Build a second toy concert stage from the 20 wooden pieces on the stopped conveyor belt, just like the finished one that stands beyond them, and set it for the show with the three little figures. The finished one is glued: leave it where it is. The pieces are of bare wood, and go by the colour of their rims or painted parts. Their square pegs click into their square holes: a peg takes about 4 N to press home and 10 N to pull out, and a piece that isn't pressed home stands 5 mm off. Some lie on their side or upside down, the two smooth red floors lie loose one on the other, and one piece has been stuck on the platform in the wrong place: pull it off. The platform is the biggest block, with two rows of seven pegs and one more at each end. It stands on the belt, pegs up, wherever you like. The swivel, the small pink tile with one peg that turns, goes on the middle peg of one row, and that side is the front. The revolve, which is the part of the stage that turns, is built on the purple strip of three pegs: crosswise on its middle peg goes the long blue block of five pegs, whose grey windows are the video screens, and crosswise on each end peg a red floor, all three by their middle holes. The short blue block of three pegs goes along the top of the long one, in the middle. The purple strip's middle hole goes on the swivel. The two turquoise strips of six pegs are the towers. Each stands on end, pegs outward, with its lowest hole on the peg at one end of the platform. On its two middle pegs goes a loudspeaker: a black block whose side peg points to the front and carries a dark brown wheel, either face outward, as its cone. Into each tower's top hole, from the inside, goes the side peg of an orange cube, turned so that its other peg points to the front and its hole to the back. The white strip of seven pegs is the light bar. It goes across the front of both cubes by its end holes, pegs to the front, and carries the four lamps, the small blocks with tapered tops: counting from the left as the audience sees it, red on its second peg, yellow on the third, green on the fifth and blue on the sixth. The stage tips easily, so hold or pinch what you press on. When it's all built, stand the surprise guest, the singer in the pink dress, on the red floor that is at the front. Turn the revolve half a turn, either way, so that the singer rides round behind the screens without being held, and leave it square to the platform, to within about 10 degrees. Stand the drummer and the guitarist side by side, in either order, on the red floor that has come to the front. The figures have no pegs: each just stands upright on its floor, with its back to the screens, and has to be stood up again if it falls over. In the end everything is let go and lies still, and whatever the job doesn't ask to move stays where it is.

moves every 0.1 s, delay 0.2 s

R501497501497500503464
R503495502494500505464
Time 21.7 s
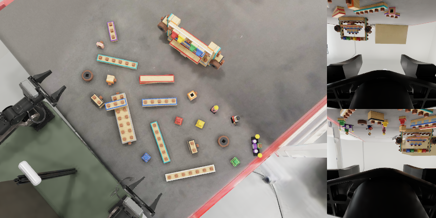C582 R490827219566515574426500567086 L388828327570513570429504570086

R506489505491500508478
R508476507490501509500
R511468511488501510500
R514468513487500511500
R514473516486500511500
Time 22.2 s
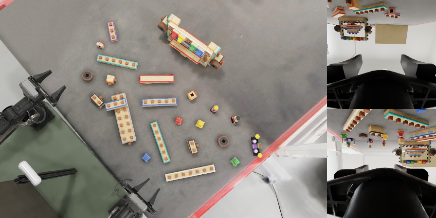C582 R491828221563536569426499567050 L388828327570513570429504570086

R514478518486499512500
R511486518486499512500
R508491518486499512500
R505497517486499513500
R504500517485500513500
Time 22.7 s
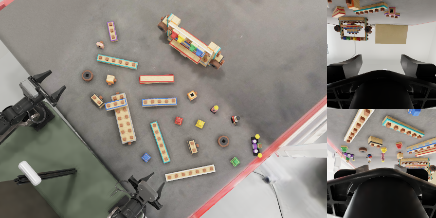C582 R495826227551563559425498566050 L388828327570513570429504570086

R503502515487500511500
R502501513489501509500
R501499510492500506500
R502496507494500503500
R502494505495500502500
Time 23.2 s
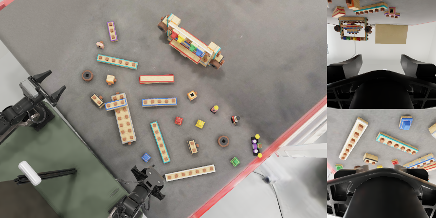C582 R494832233537581545426497567050 L388828327570513570429504570086

R502494505496500502500
R502494504496500502500
R502494504496500502500
R501494505496500502500
R501491503
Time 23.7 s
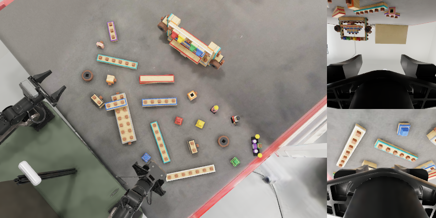C582 R494836234531587538426498567050 L388828327570513570429504570086

R501489502
R502488500
R502488500
R503488500
R503488500
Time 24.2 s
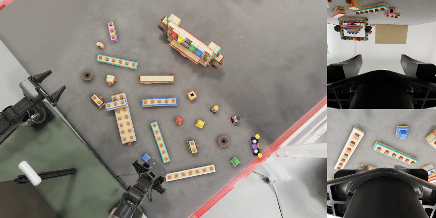C582 R493836235530588537425497567050 L388828327570513570429504570086

R502490499
R501494499
R501497499
R501497499
R501498500
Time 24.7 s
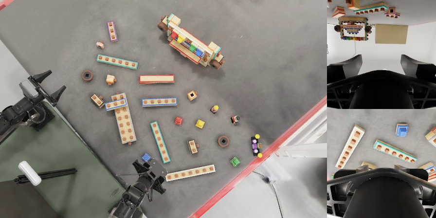C582 R493834235530588536426498567050 L388828327570513570429504570086

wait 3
R497500506498500503500
R494501513496500507500
R489510519491501511500
R484520522488501515500
R480532518485501516500
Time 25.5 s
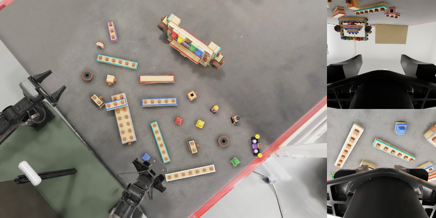C582 R493833239527590533425498566050 L388828327570513570429504570086

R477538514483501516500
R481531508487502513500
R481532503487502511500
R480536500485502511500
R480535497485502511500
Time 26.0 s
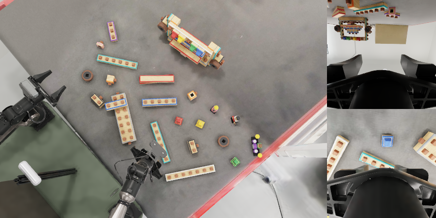C582 R486844246511598516426497567050 L388828327570513570429504570086

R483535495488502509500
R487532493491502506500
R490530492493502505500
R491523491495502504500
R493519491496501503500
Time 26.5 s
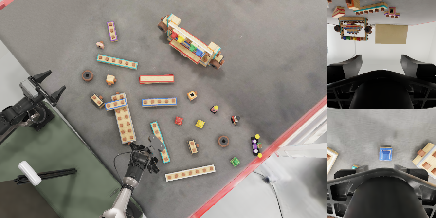C582 R481857247504600504426500567050 L388828327570513570429504570086

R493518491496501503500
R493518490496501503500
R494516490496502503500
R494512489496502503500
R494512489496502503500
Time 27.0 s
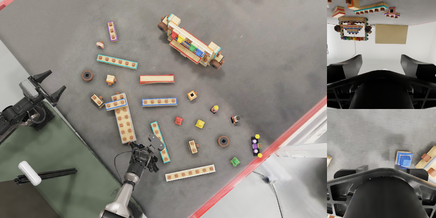C582 R481863248503600503426500567050 L388828327570513570429504570086

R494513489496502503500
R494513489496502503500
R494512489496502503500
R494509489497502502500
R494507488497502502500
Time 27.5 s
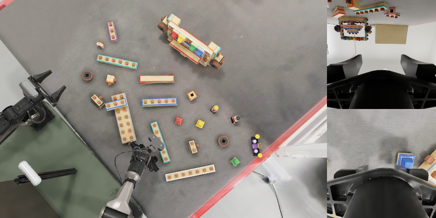C582 R481866248503600503426500567050 L388828327570513570429504570086

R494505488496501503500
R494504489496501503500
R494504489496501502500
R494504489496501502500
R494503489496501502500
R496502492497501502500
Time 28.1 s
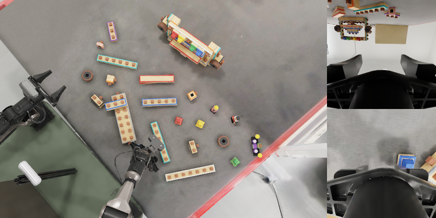C582 R481867247503600503426500567050 L388828327570513570429504570086

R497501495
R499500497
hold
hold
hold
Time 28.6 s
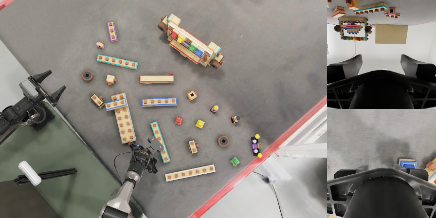C582 R480868245501600500427501568050 L388828327570513570429504570086

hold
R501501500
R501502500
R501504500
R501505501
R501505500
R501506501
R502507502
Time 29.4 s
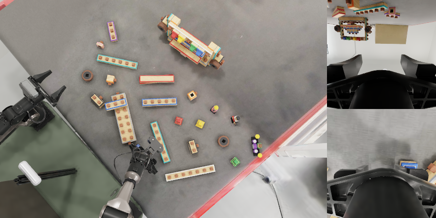C582 R479868245501600499427501568050 L388828327570513570429504570086

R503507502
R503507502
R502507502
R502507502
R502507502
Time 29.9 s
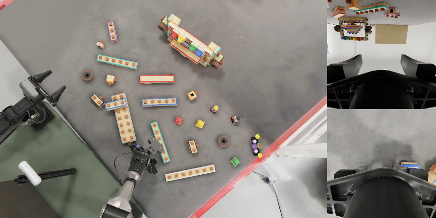C582 R479870244501600499427501568050 L388828327570513570429504570086

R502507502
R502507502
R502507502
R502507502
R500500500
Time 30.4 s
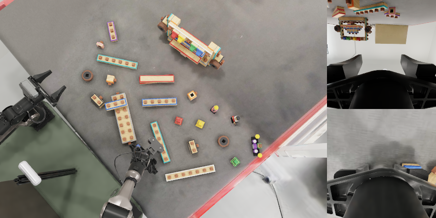C582 R479871244501600499427501568050 L388828327570513570429504570086

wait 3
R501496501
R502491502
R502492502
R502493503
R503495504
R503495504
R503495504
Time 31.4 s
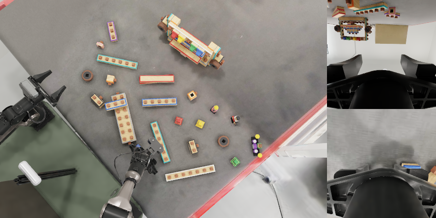C582 R479871244501600499427501568050 L388828327570513570429504570086

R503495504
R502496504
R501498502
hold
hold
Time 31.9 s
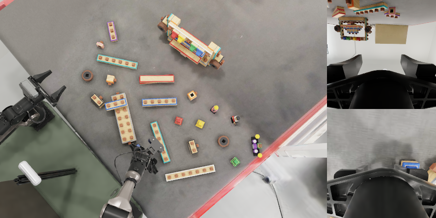C582 R480870245501600500427501568050 L388828327570513570429504570086

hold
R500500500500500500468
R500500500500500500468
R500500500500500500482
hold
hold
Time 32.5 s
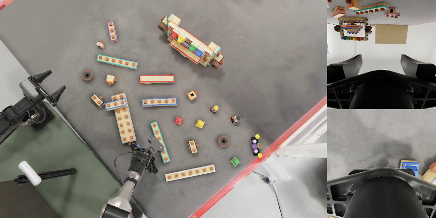C582 R480869245501600500427501568018 L388828327570513570429504570086

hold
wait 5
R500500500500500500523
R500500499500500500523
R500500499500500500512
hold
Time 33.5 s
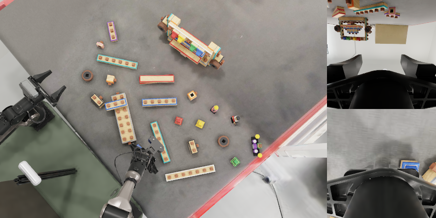C582 R480869245501600500427501568040 L388828327570513570429504570086

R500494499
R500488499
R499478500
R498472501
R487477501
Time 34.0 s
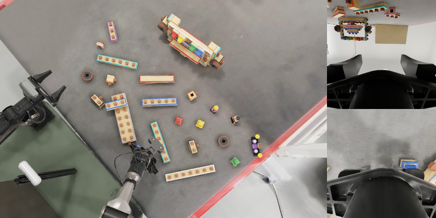C582 R480866245501600500427501568041 L388828327570513570429504570086

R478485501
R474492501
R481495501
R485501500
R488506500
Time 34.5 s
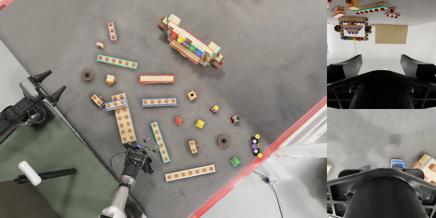C582 R474859245501600501426501567041 L388828327570513570429504570086

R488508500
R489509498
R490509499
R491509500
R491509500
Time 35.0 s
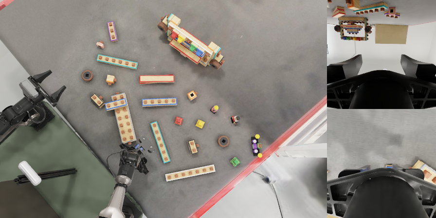C582 R470860245501600500426501568041 L388828327570513570429504570086

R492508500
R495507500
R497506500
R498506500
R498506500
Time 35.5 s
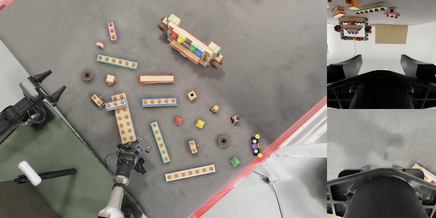C582 R468861245501600500427500568041 L388828327570513570429504570086

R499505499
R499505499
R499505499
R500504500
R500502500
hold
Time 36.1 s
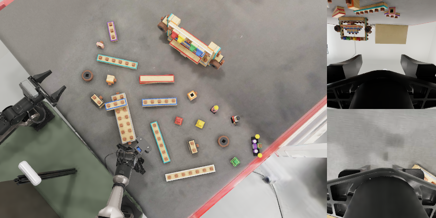C582 R467862245501600500427501568041 L388828327570513570429504570086

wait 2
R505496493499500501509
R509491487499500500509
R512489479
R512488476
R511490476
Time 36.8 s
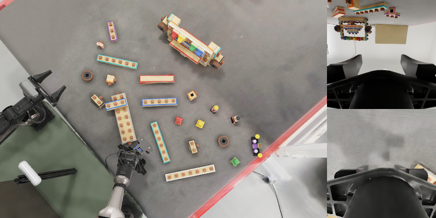C582 R469861243501600500427501568049 L388828327570513570429504570086

R508492481
R506495484
R504498486
R503499486
R503499487
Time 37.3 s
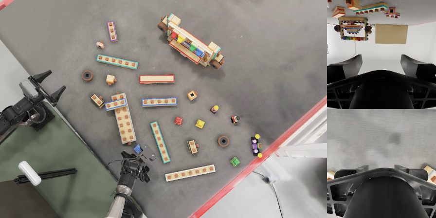C582 R473859236501600500427501568049 L388828327570513570429504570086

R504499489
R503500489
R503500490
R502499493
R501499496
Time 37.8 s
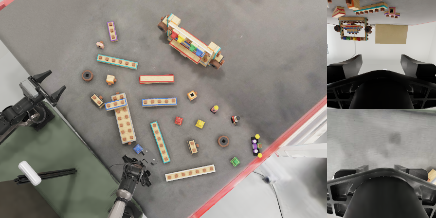C582 R474859232501600500427501568049 L388828327570513570429504570086

R500499497
R500499497
R500499497
R500499497
R500499498
hold
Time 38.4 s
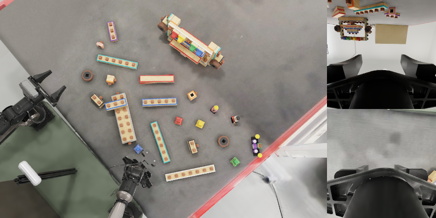C582 R474859231502600500426501568049 L388828327570513570429504570086

hold
hold
hold
hold
hold
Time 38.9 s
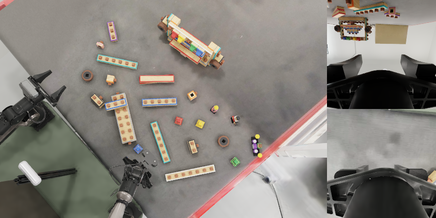C582 R474859231501600500427501568049 L388828327570513570429504570086

R500496507
R499494512
R499493515
R499495515
R499496514500501501500
R498497513
R498498512
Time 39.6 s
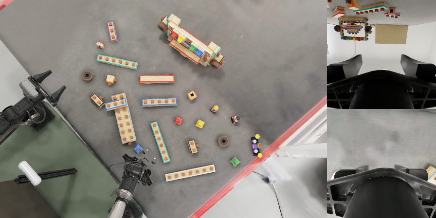C582 R474856235501600500426501568049 L388828327570513570429504570086

R498498511
R498498512
R498498511
R499499508
R499499505
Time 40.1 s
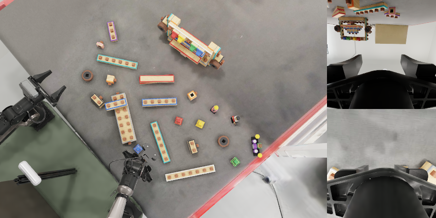C582 R474855238501600500427500568049 L388828327570513570429504570086

R499500504
R499500504
R499500504
R499500504
R499500503
hold
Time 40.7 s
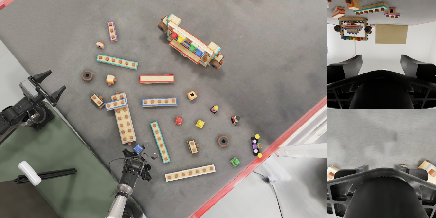C582 R474855239500600500427500568049 L388828327570513570429504570086

hold
hold
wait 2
R499498509500501500500
R498496519
R496499530500502500500
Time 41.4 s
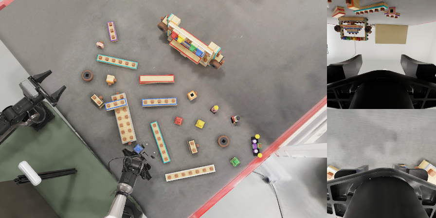C582 R474855240500600500427500569049 L388828327570513570429504570086

R494505536501503500500
R494506530
R496514521
R498518514
R499519512
